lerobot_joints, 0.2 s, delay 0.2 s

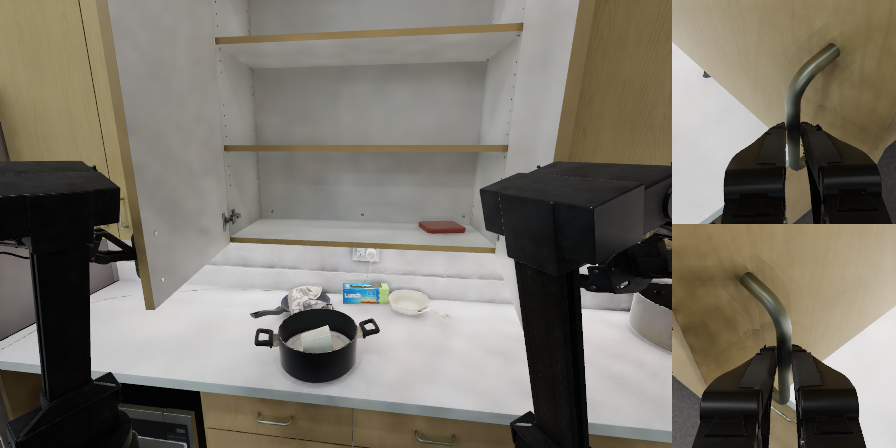R joints -64 -18 36 -115 -94 68, 259 -403 432, 75 54 -37, 59 -81 2, 5. L joints 65 -20 35 116 -94 -70, 263 397 434, 73 -54 -42, -61 -79 -2, 8. Camera -282 -85 644, 96 12 -24, 12 -99 0
{"right_j1.pos": -63.6, "right_j2.pos": -18.4, "right_j3.pos": 35.7, "right_j4.pos": -114.8, "right_j5.pos": -93.9, "right_j6.pos": 68.2, "right_grip.pos": 8, "left_j1.pos": 65.4, "left_j2.pos": -19.5, "left_j3.pos": 34.6, "left_j4.pos": 115.7, "left_j5.pos": -93.6, "left_j6.pos": -69.9, "left_grip.pos": 12}

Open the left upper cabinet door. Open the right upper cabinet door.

{"right_j1.pos": -68.5, "right_j2.pos": -10.9, "right_j3.pos": 27.9, "right_j4.pos": -118.1, "right_j5.pos": -96.7, "right_j6.pos": 68.0, "right_grip.pos": 2, "left_j1.pos": 69.7, "left_j2.pos": -10.4, "left_j3.pos": 26.3, "left_j4.pos": 117.7, "left_j5.pos": -95.4, "left_j6.pos": -68.5, "left_grip.pos": 7}
